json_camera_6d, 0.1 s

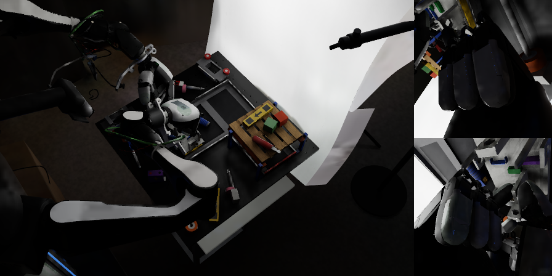R -90 -17 1279, -24 18 95, -81 50 -30, 5, tips 37 86 66, 37 56 70, 23 74 6, 39 72 -7, 54 70 -20. L -150 -97 1267, 45 76 -47, 56 18 81, 86, tips 30 -129 76, 33 -18 81, 19 -74 13, 34 -73 -1, 48 -73 -14. Camera 1142, 0 -51 -86
{"right": {"position": [-0.090, -0.017, 1.279], "rotation": [0.532, 0.846, -0.031, -0.813, 0.501, -0.296], "gripper": 0.005, "thumb": [0.037, 0.086, 0.066], "index": [0.037, 0.056, 0.070], "middle": [0.023, 0.074, 0.006], "ring": [0.039, 0.072, -0.007], "little": [0.054, 0.070, -0.020]}, "left": {"position": [-0.150, -0.097, 1.267], "rotation": [-0.697, 0.631, 0.341, 0.556, 0.175, 0.812], "gripper": 0.086, "thumb": [0.030, -0.129, 0.076], "index": [0.033, -0.018, 0.081], "middle": [0.019, -0.074, 0.013], "ring": [0.034, -0.073, -0.001], "little": [0.048, -0.073, -0.014]}}

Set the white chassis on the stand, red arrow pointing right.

{"right": {"position": [-0.093, -0.016, 1.278], "rotation": [0.533, 0.846, -0.026, -0.808, 0.500, -0.311], "gripper": 0.000, "thumb": [0.037, 0.086, 0.066], "index": [0.037, 0.056, 0.071], "middle": [0.023, 0.074, 0.006], "ring": [0.039, 0.072, -0.007], "little": [0.054, 0.070, -0.020]}, "left": {"position": [-0.149, -0.095, 1.264], "rotation": [-0.698, 0.632, 0.337, 0.557, 0.184, 0.809], "gripper": 0.092, "thumb": [0.030, -0.129, 0.076], "index": [0.033, -0.018, 0.081], "middle": [0.019, -0.074, 0.013], "ring": [0.034, -0.073, -0.001], "little": [0.048, -0.073, -0.014]}}
